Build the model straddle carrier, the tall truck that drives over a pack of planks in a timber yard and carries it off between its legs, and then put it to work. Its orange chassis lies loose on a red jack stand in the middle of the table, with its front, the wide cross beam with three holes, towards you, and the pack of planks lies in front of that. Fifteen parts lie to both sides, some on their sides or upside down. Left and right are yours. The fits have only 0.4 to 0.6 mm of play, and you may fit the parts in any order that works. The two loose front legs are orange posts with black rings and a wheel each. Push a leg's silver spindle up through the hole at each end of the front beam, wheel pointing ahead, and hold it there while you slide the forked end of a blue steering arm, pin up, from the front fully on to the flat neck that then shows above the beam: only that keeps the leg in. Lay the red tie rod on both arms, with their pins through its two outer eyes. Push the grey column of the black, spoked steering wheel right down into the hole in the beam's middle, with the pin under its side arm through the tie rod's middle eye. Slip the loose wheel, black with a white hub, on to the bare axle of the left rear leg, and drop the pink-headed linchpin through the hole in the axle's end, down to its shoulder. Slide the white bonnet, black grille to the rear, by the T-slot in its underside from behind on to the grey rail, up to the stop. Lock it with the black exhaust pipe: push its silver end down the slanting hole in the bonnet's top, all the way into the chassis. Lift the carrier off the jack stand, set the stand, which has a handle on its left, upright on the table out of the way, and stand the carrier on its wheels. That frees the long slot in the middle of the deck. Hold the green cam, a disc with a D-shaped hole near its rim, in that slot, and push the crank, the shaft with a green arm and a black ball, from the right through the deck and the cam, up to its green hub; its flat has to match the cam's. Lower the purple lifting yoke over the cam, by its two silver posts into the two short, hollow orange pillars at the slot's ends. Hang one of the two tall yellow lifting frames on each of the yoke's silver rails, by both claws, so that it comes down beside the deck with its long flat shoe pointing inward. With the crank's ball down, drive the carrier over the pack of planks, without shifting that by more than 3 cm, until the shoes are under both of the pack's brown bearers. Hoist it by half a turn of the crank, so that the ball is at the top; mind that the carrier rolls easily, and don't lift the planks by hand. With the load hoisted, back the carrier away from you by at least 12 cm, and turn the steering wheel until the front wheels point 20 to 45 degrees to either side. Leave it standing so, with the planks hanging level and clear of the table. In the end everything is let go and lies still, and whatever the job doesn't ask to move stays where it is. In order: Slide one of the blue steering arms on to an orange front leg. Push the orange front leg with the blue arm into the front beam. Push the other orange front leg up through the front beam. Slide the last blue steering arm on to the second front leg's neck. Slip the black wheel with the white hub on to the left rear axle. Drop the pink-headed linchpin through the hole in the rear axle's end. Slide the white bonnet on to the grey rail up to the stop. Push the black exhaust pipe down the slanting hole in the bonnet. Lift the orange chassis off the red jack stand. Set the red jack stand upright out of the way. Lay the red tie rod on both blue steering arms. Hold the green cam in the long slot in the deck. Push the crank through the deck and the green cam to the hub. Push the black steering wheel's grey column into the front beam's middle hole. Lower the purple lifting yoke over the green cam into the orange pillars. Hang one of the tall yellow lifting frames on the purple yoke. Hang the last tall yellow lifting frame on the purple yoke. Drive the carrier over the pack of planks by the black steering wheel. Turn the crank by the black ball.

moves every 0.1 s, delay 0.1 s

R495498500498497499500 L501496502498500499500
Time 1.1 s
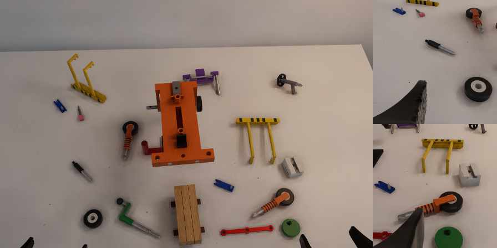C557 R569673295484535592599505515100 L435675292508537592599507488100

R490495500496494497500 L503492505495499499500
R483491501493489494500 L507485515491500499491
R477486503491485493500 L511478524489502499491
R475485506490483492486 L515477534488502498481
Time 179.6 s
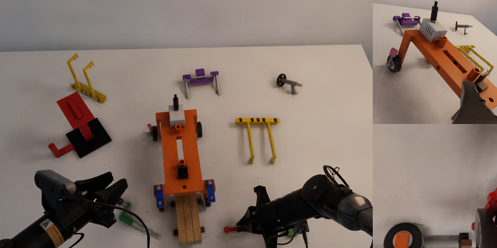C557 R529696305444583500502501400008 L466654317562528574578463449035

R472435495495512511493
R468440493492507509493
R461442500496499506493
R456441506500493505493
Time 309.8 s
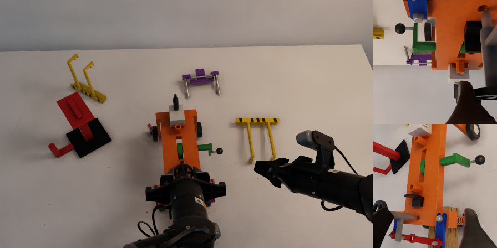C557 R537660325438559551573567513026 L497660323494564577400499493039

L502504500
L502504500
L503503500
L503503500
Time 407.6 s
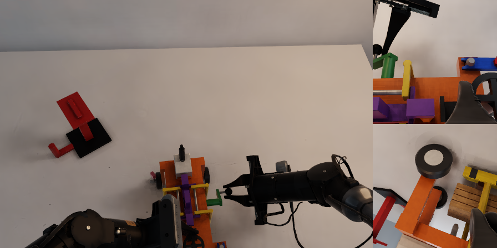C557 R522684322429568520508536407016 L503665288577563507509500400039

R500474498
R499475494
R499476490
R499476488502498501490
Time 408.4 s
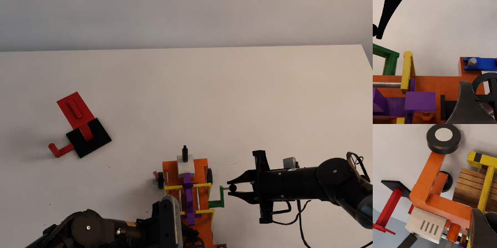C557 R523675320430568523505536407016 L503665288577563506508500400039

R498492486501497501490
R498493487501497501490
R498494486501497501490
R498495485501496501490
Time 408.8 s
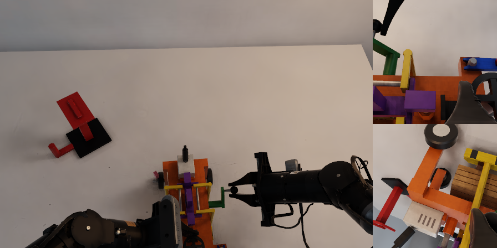C557 R523673318430568523505537407016 L503665287577563506508500400039

R497496486500496501490
R497497488500496501490
R497498489500497501490
R497498489500496501490
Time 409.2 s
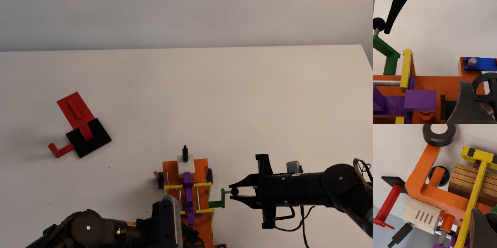C557 R523673317430567524504537407016 L503665287577563506508500400039

R497498490500496501490
R497498490500496501490
R497498491500497501490
R497499493500497501490
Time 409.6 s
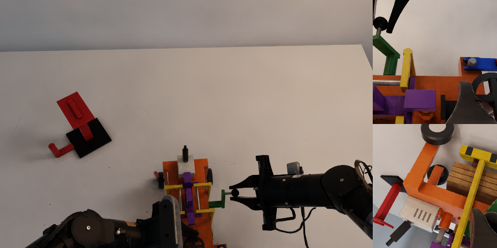C557 R523672316430567524505537407016 L503665287577563506508500400039

R497500495
R498500497
R498500498
hold
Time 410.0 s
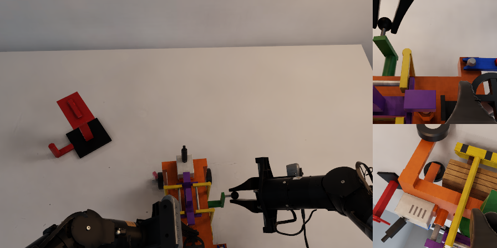C557 R523672315429567522506538408016 L503665287577563506508500400039

hold
hold
hold
hold
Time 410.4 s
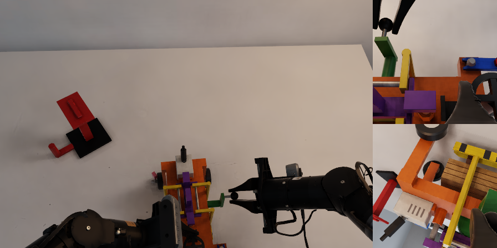C557 R523672315429567522507538408016 L503665288577563506508500400039

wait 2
R500500501500500500520
R500500501500500500520
R501500501500501500515
R505501506500504499500
R505501507500504499500 L500499498
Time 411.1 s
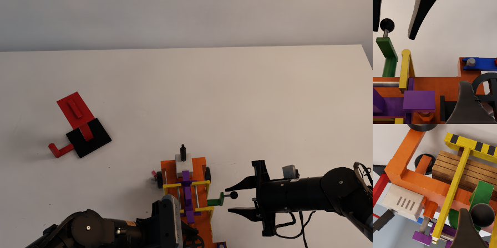C557 R521672312427566518510537408034 L503665288577563507509501400039

R505501507500504499500
R504501506501503499500
R509495503
R514489499
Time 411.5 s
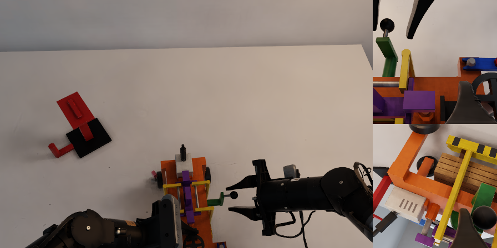C557 R522672313428566520509537408034 L503665288577563507509501400039

R518485495
R518483491
R517482491 L499499509
R517481492 L498499518
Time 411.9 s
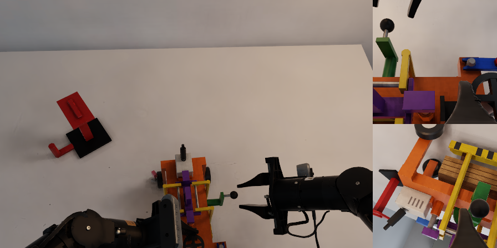C557 R528668313429567522506537407034 L503665288577563507509501400039

R511485495 L498499526
R505490497 L499499531
R501495498 L499499531
R500496499 L499498530
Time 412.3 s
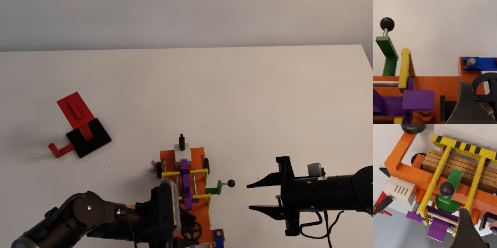C557 R531665311428567521507537407034 L502665296577564507509500400039

R500496499 L499498529
R500496500 L499498529
R500497500 L499498530
L499498530
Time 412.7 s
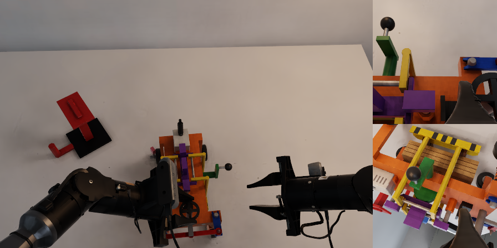C557 R531664311428566521508537408034 L501665306577564507509500400039

L499498529
L499498526
L500498519
L500498516
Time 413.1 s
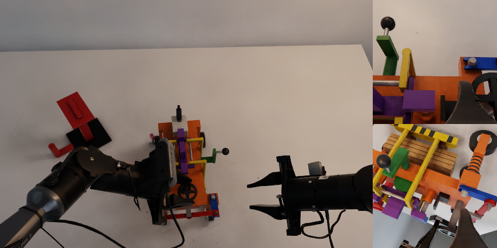C557 R531664311428566521508538408034 L501665315577564507510500400039

L501498513
L501498510
L501498509
L501498509
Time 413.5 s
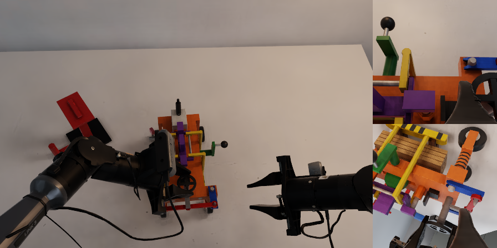C557 R531664311428566521508538408034 L500665319577564507509500400039

L501498508
L501498508500500499490
L501498509501498499490
L501498507500494499490
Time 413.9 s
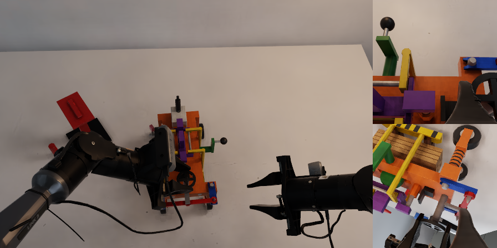C557 R531664311428566521508538408034 L500665321577564507509500400039

L501498506500489499490
L500498505500485499490
L500498505501483499490
L500499504500482499490
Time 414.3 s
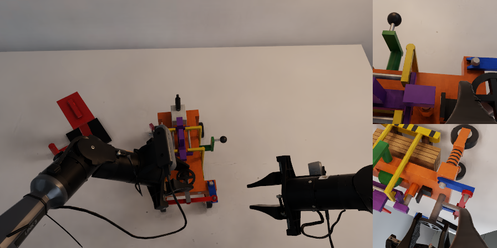C557 R531664311428566521508538408034 L500665322576564514518500402039

L500499504500482499490
L500499504500482499490
L499498504500482499490
L499499503499482499490
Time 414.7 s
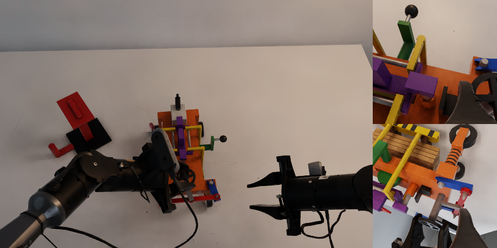C557 R531664311428566521508538408034 L500665323572564528536501407039

L499499502500483499490
L499499502500483499490
L499499502500483499490
L499499502500484499490
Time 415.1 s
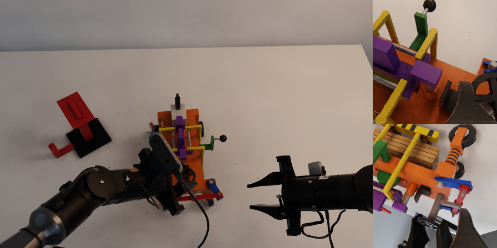C557 R531664311428566521508538408034 L500665323566564540552500414039

L499498502500486498490
L499498501500491498490
L499499501500495499490
hold
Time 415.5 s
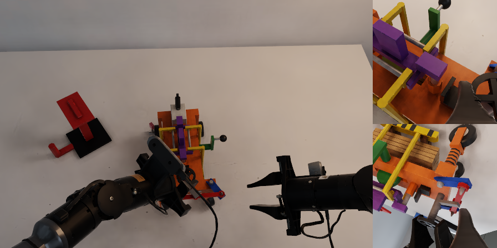C557 R531664311428566521508538408034 L500665324560564548562500422039

hold
hold
hold
L500499500501499499524
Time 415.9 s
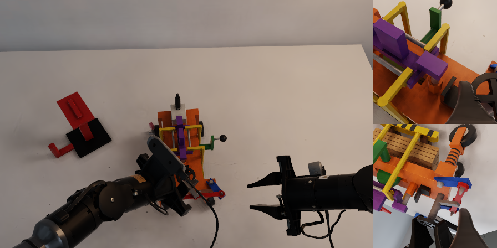C557 R531664311428566521508538408034 L500665324560564548563500422039

L500499500500499499524
L500499500500499500520
L502495501
L502495502
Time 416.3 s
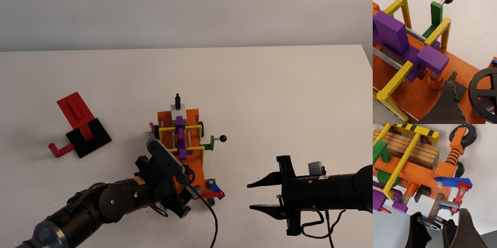C557 R531664311428566521508538408034 L499666323559565548564500423061

L501494502
L502494502
L497491498
L491488493
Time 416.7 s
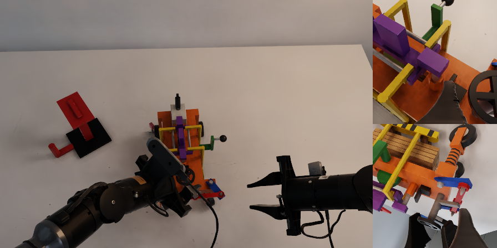C557 R531664311428566521508538408034 L499665324559564549564500423061

L487486489
L484487486
L483490485498501501500
L482490485
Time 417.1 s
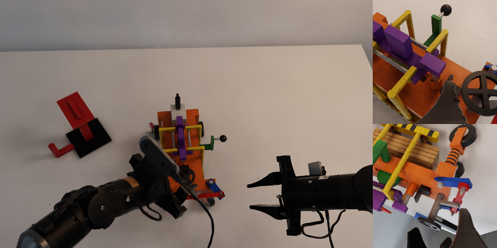C557 R531664311428566521508538408034 L497659321560562550564501423061

L474492482
L469494481497501501500
L472498483497501501500
L476500484497502501500
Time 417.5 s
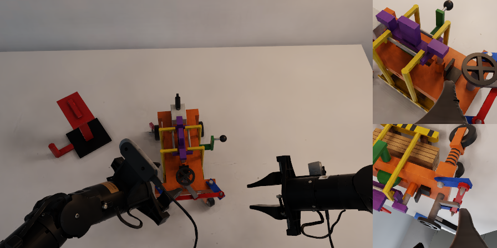C557 R531664311428566521508538408034 L489655317560562550564501423061

L480501485
L482502486
L485502488
L488502489
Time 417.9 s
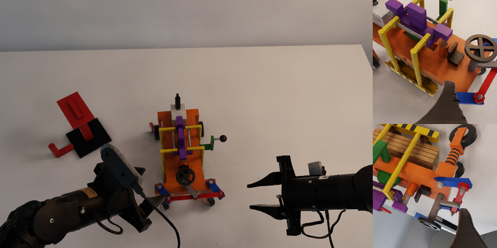C557 R531664311428566521508538408034 L482653314560563550564501423061

L490502490
L491503491498501501500
L492503491
L492503491
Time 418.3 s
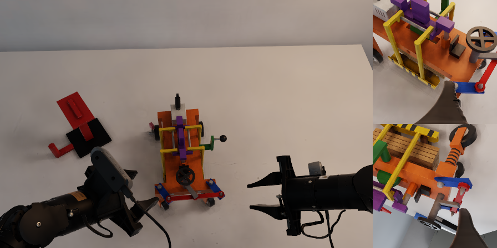C557 R531664311428566521508538408034 L479653312560563550564501423061

L493503492
L495504493
L498504494
L500504494
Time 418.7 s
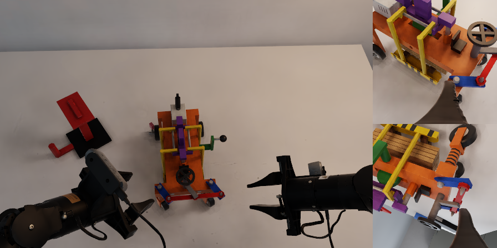C557 R531664311428566521508538408034 L477652311559563550563502423061

L500504495
L500504495
L500503496
L500502497
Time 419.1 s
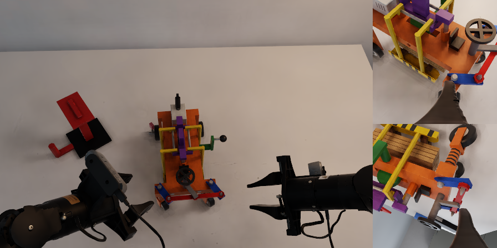C557 R531664311428566521508538408034 L477653310560564549563500422061

hold
hold
hold
hold
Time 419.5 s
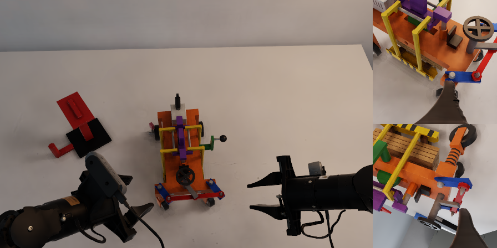C557 R531664311428566521508538408034 L477653310560564548563500422061

hold
hold
hold
hold
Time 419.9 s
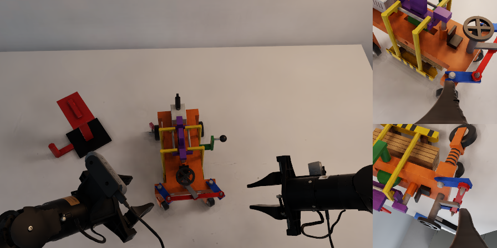C557 R531664311428566521508538408034 L477653310560564548563500422061

hold
hold
hold
hold
